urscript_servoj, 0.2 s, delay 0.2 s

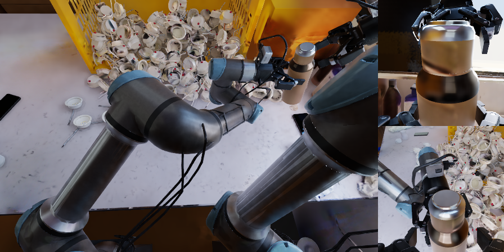R joints 42 -67 64 -58 -58 51, 562 -447 343, 11 65 -75, 96 -25 -8, 87. L joints 44 -31 65 -210 -137 180, 567 -434 261, -5 -100 -5, -100 5 5, 77. Camera 77 -6 759, 50 -4 -87, -4 -100 3
servoj([0.7416, -1.1731, 1.1218, -1.0193, -1.0206, 0.8895]) # right
rq_move(1) # right
servoj([0.7696, -0.5413, 1.1394, -3.6707, -2.3859, 3.1412]) # left
rq_move(31) # left

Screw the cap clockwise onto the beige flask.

servoj([0.7416, -1.1740, 1.1220, -1.0193, -1.0214, 0.8896]) # right
rq_move(0) # right
servoj([0.8512, -0.4034, 0.8024, -3.8164, -2.6204, 2.7998]) # left
rq_move(149) # left
